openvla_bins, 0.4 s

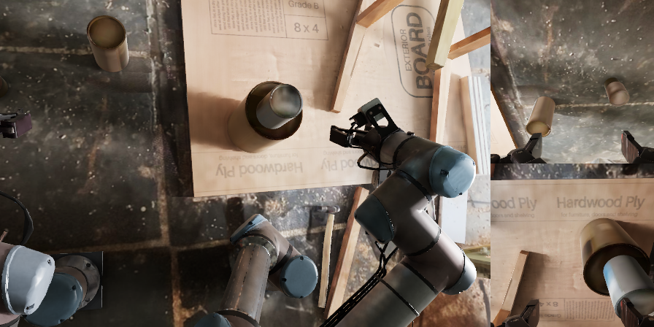R 247 -83 823, -26 -33 91, -96 4 -26, 87. L -452 -91 612, -24 -38 89, -97 0 -26, 88. Camera 1118, 27 -14 -95

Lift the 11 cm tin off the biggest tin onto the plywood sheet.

109 113 138 140 119 57 254 128 128 128 128 128 128 255
